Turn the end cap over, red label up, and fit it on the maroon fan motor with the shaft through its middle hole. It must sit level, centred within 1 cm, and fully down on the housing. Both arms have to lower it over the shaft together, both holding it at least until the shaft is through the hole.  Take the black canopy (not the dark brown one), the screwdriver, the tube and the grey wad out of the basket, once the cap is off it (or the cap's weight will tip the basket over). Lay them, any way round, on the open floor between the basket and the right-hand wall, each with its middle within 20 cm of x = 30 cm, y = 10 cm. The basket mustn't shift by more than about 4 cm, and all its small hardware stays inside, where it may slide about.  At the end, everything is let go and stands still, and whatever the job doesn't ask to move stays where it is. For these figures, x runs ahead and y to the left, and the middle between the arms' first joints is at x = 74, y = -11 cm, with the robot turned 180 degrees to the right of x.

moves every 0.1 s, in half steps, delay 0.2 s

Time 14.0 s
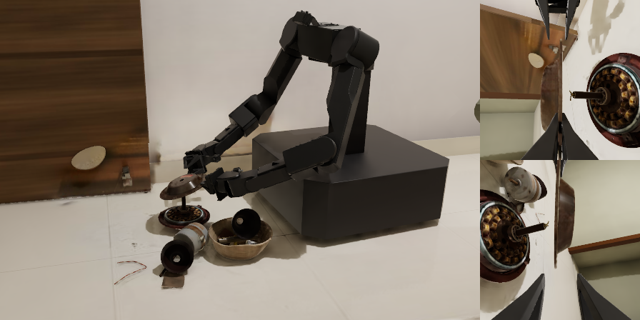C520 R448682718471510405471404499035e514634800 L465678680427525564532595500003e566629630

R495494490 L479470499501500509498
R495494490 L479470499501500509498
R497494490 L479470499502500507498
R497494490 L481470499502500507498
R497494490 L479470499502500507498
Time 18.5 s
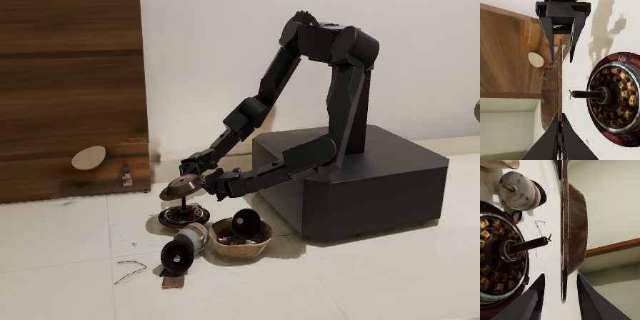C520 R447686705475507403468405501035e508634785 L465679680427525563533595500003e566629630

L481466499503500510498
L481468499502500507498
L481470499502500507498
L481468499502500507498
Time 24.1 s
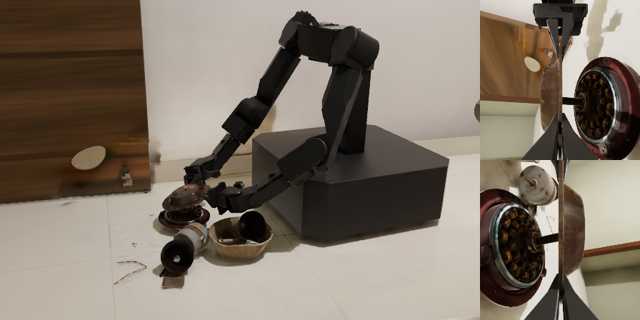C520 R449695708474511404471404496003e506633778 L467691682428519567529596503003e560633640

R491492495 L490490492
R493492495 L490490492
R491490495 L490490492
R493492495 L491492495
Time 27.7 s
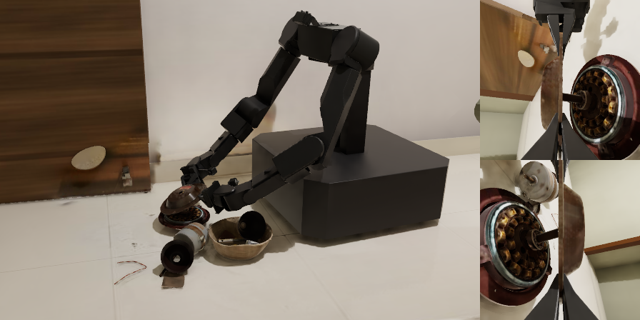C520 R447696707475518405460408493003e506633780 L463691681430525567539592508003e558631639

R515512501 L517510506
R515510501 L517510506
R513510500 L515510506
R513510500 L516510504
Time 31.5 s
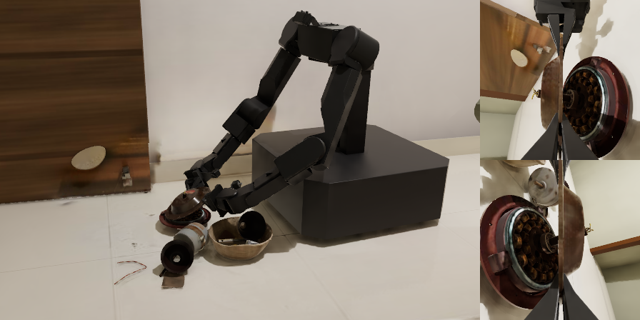C520 R450700707476520405455411492003e507634779 L467694680432528568545589509003e559632639

R493504502 L492500499
R491500501 L494500500
R491500501 L494502500
R491500501 L494502498
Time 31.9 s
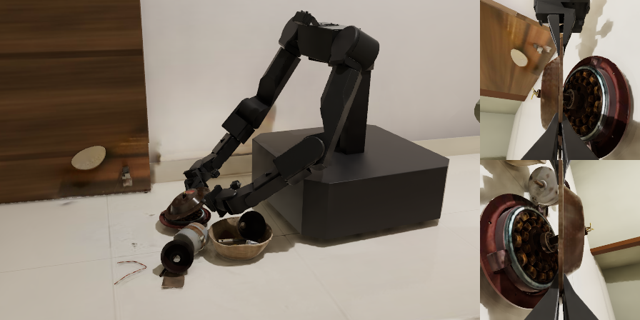C520 R450700707476520405456411492003e506633779 L466695680432527568545589510003e558632640

R491500501 L494502500
R490500503 L494500500
R491500501 L494500500
R491500501 L494500500
R491500501 L494502498
R491500501 L494502498
R491500501 L494500500
R491500501 L494500500
R491500501 L494500500
R491500501 L494500500
R491500501 L496500500
R491500501 L496500500
R491500501 L496500500
R491500501 L496500500
R490500503 L496500500
R491500501 L496500500
R493500502 L496500500
R493500502 L496500500
R493500502 L496500500
R493500502
R493500502
R493498502504500506540 L495504502493502502540
R493498502508498514540 L497508503485504501540
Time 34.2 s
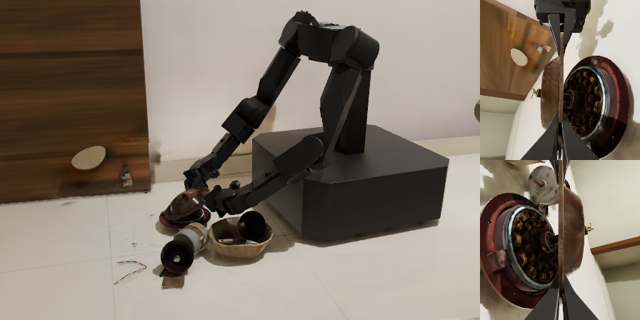C520 R450700707476521405455411492003e506633778 L466695680432527568546588510003e557632640

R494494500509496521540 L499514508474512501540
R497490497510494525540 L509522516468518501536
R496486500509492527536 L512522515466518500524
R493488506509492527522 L510520512466518500511
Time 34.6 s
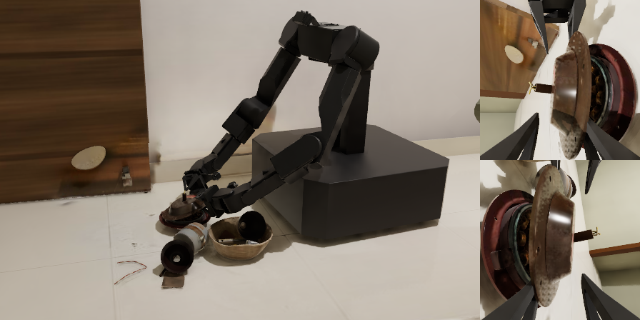C520 R451701706477524406464408486051e506633779 L463696679432535564545589499051e555630640

R491490507511494528507 L510516514467518503500
R492490504512494526500 L510518508467518503500
R493488506507496522500 L515514506472516500500
R493486508504496518500 L515510501477512500500
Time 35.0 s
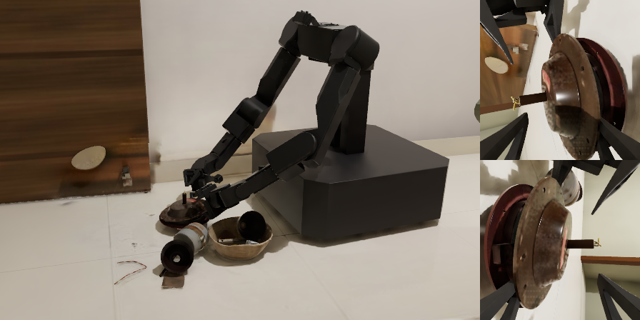C520 R452700705478527406482404477079e506633780 L463700681437549561544587475068e552628639

R494490521503498510500 L523504489487510501500
R496490535 L534500478493508502500
R495484543 L543494465496504500500
R495478543 L553494460496504499500
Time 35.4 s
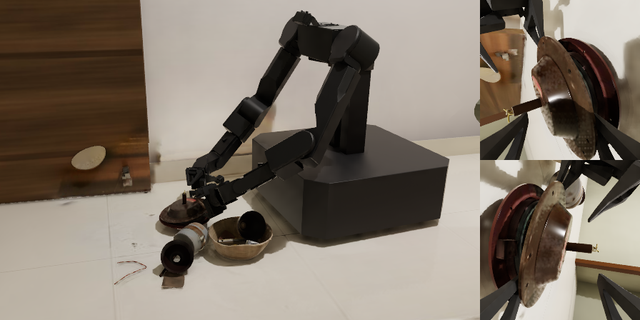C520 R453699707478527406491404474079e507633784 L463700681440555558542583464068e552626637

R488454527 L561474463497506497500
R482438513497504503500 L566452467499506497500
R463434508488516493500 L568444461500506500500
R448438508478528483500 L573456453503506499500
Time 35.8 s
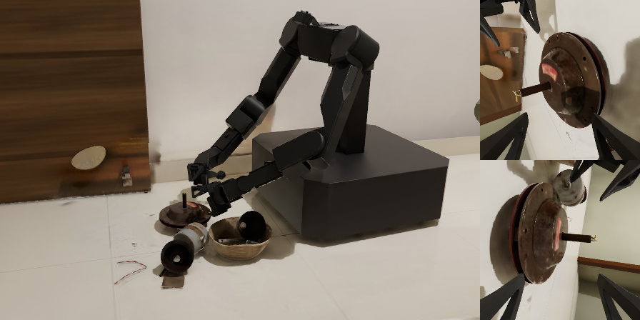C520 R453697714478530407490405472079e509633793 L468695674440556557541583462068e558624628

R438454513477536476500 L578476450501506496500
R435464519477538475500 L579488448500506494500
R435468519478538473500 L577488448502506494500
R435466514476538472500 L575488447501506496500
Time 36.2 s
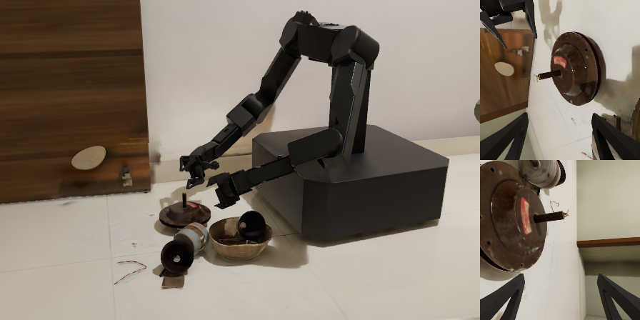C520 R444689716464523410472405487079e511633798 L476683665440554559539584463068e569618617

R442458508474538473500 L577492448500506494500
R448456508474536473500 L577496448500504494500
R459446519474534473500 L574502455500504494500
R464442527474536473500 L577510460499504491500
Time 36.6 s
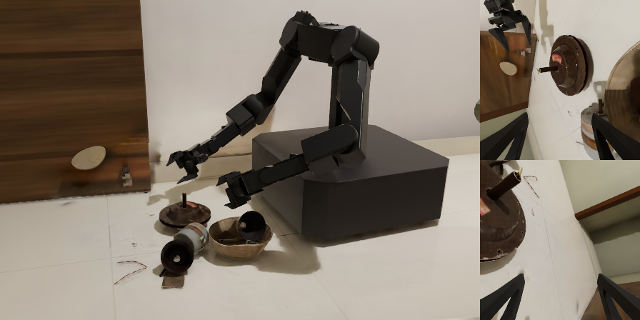C520 R433685721445520419451414512079e513634799 L486678655442552562539585465068e578613609

R477428534473534475500 L577520465499502491500
R482420542473534475500 L578524467499502491500
R493404553472532477500 L579536472500500489500
R496396567472532479500 L579540476500500489500
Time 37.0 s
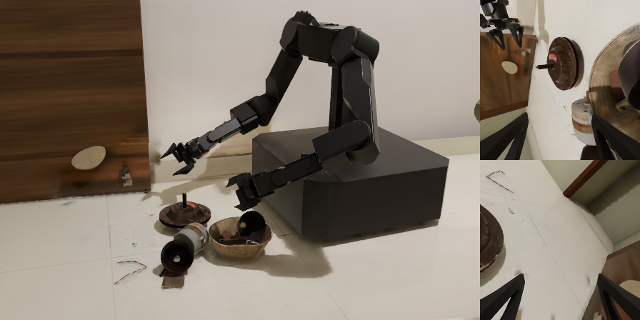C520 R428677726431522431438432540079e519637802 L494677647442552563539585465068e586609605

R503396567475530482500 L575544481498500489500
R505400562477528483500 L575546477496500488500
R504412546480524486500 L566542478498500489500
R502424541484520492500 L562542476496500488500
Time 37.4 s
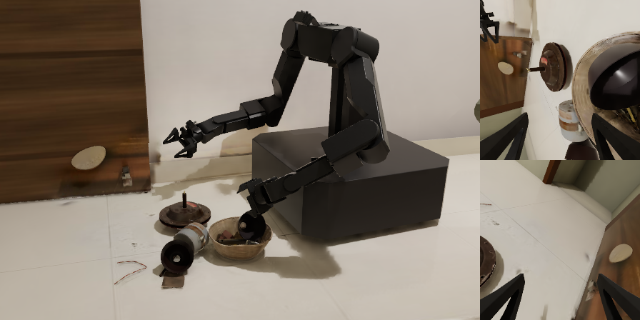C520 R429664737422527444438455565079e530639808 L503681645443553563541585467068e591608604

R501446526487512495500 L553536477495498490500
R500462517493508497500 L548530480495500490500
R499478508 L542528484497500490500
R499484502 L535524485496500492500
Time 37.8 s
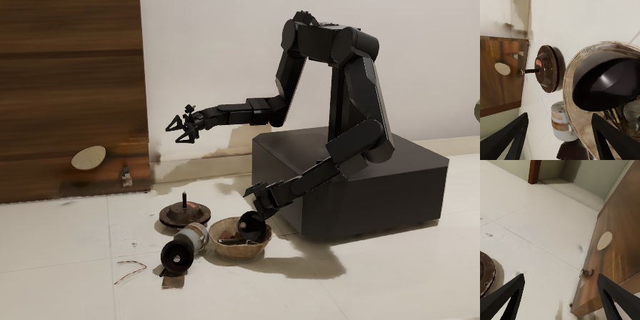C520 R430653745418528451443466575079e535640810 L508683643444553563543584467068e594608604

R500490500 L535524487496500492500
R499492502 L534522489496500492500
R497492501 L534522489496502492500
R497490501 L534522489496502492500
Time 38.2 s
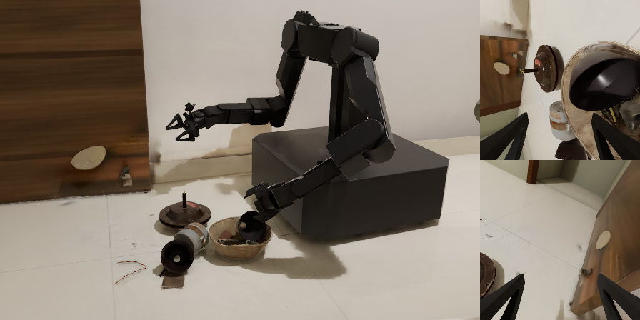C520 R431652745417528451444467576079e536640810 L509684643444553563543584468068e594608604

R497490501 L533522487496500492500
R497490503 L533524487496500492500
R497490503 L535524487496500492500
R497490503 L534524489496500492500
R497490503 L534522489497502490500
R497490503 L534522489497502490500
R498492499 L530520488496500492500
R498496499 L530520488496500492500
L530520488496500492500
L530520488496500492500
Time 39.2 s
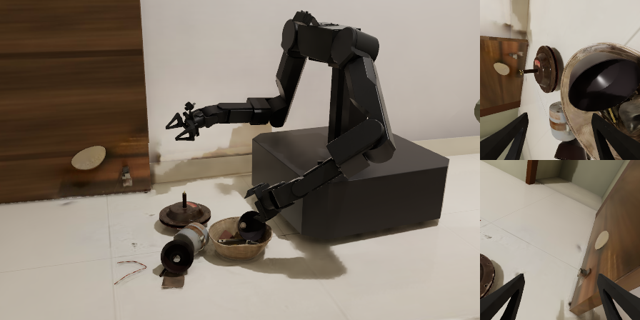C520 R430651745417528452445467576079e536640810 L509684643444553563543584468068e594608604

L530520488496502492500
L530520488496502492500
L530520488496500492500
L530520488496500492500
L529518490496500494500
L529518490496500494500
L531518490496502492500
L533520491496502492500
L531518490496502492500
L525532507492498493476
L519544522485496494476
L525538531491502495487
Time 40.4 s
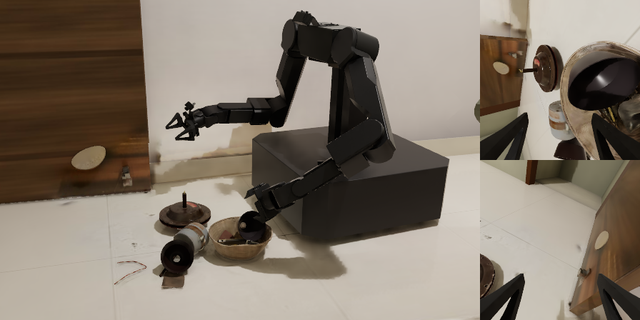C520 R430651745417528452445467576079e536640810 L508685642443554562544584467063e594608604

L520532550500506494500
L513536550500504496500
L512538549498506495500
L519532535498506493500
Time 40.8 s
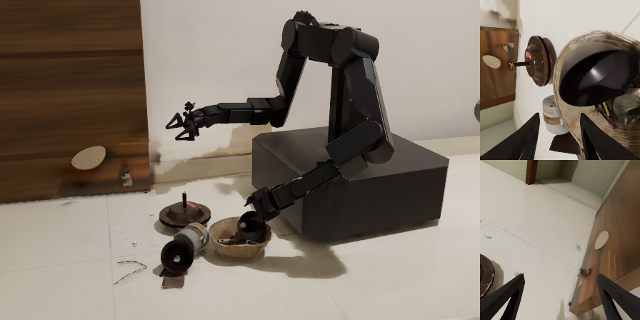C520 R430651745417528452445467576079e536640810 L507688643440558555546581464043e594610605

L521532525498504493500
L519532518498504495500
L518534521500504494500
L516534521500504494500
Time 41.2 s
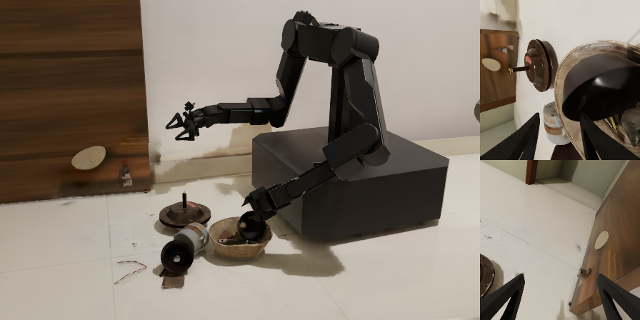C520 R430651745417528452445467576079e536640810 L505690647441558556546581464043e592612607

L517532517498504493500
L516532514496504494500
L516530514498504495500
L517526511498504495500
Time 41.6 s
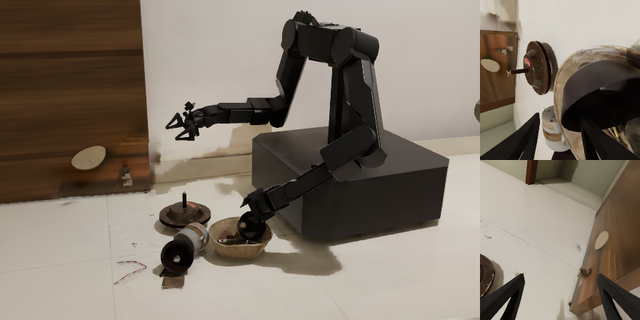C520 R430651745417528452445467576079e536640810 L504692650441558556546582464043e590615609

L521524508498504493500
L521520506498504495500
L520520503498504495500
L523522506498504495500
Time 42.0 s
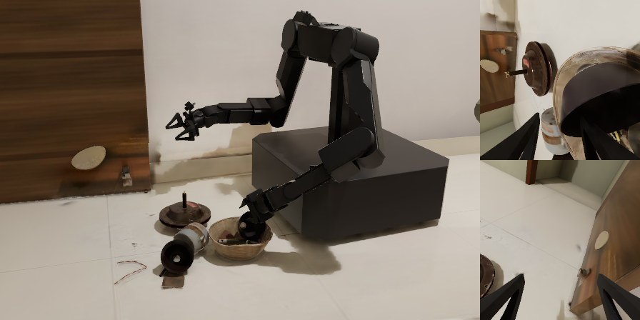C520 R430651745417528452445467576079e536640810 L503693651441558556546581464043e589615610

L521522506498504495500
L522520508498504495500
L523520506498504495500
L522520508498504495500
L522520508498504495500
L522520508498504493500
L522520508498504493500
L522518508498504495500
L520518510500504496500
L522518510500506496500
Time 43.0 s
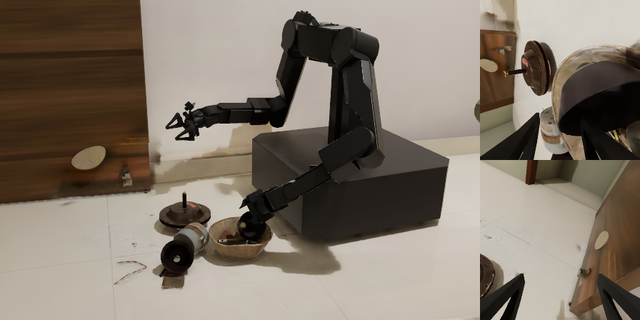C520 R430651745417528452445467576079e536640810 L503694650441558556546581464043e589615610

L522518508498504495500
L521520508498504495500
L522518508498504495500
L522518508498504495500
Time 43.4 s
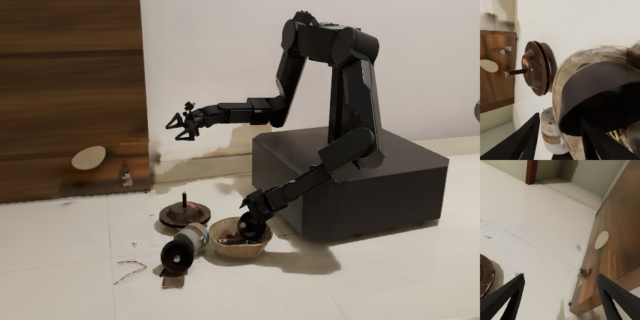C520 R430651745417528452445467576079e536640810 L503694650441558556546581464043e589615610

L522518510498504495500
L522518510498506495500
L522518510500506496500
L522518510500504496500
L521520508498504495500
L522520508498504495500
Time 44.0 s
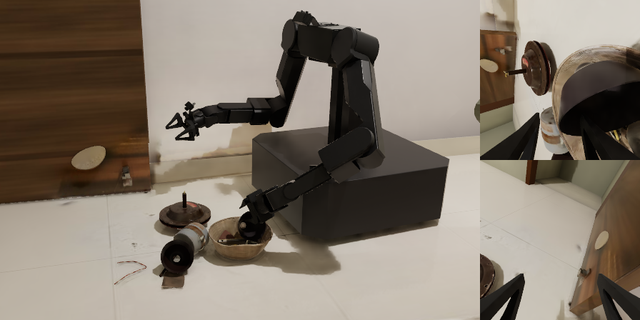C520 R430651745417528452445467576079e536640810 L503694650441558556546581464043e589615610

L522518508498504495500
L522520508498504495460
L522518508498504495460
L522518508498504495471
L522518508498504495491
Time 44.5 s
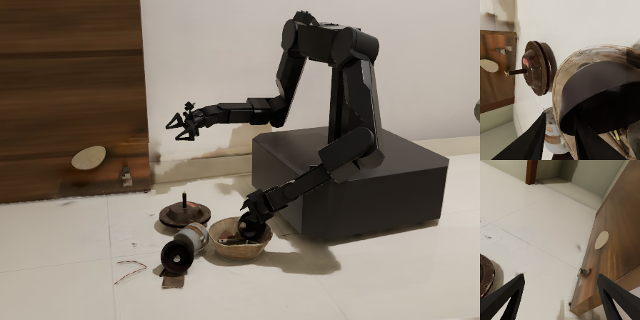C520 R430651745417528452445467576079e536640810 L503694650441558556546581464020e589615610

L524520509498504495500
L524520509498506495500
L521518508500504496500
L521518508500504496496
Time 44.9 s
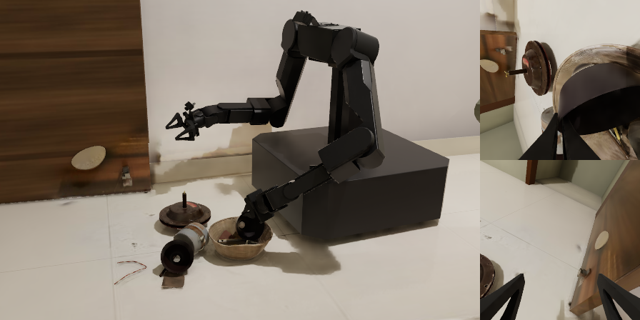C520 R430651745417528452445467576079e536640810 L503693650441558556545581464005e589615610

L521518506500502494496
L519518505498502493496
L519518505498502495496
L521518508500502496496
L522518508500504494496
L519516507500504496496
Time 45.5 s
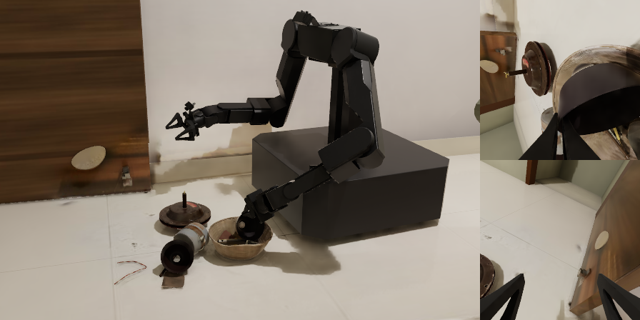C520 R430651745417528452445467576079e536640810 L503694650441558556545581463005e589615609

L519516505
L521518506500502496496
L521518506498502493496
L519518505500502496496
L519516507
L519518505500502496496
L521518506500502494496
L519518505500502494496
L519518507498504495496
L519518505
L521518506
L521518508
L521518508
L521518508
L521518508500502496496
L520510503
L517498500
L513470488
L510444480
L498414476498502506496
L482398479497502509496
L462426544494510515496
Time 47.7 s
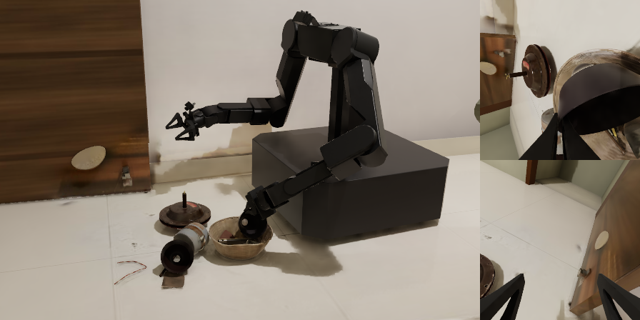C520 R430651745417528452445467576079e536640810 L505689650444560556548579463005e590613607

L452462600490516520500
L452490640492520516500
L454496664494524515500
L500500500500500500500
